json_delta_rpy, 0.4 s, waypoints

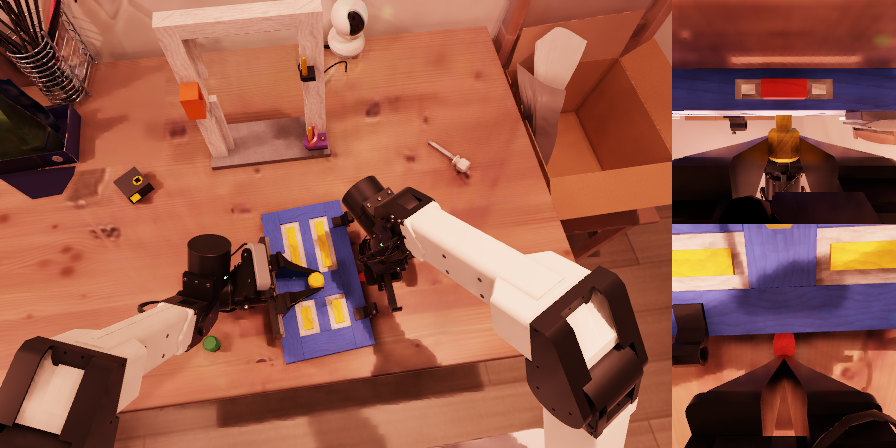R 365 -108 20, 0 9 -100, 100 1 0, 0. L 360 -4 42, 5 -94 -34, 100 6 0, 26. Camera 152 -4 752, 40 -7 -91, -16 -99 0

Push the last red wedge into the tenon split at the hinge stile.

{"right": {"position": {"x": -6.4, "y": 30.7, "z": 4.5}, "rotation": {"roll": 7.7, "pitch": 1.0, "yaw": 2.2}}, "left": {"position": {"x": -1.9, "y": 1.0, "z": -15.5}, "rotation": {"roll": 2.6, "pitch": 1.8, "yaw": 1.5}, "grip": 0.00}}
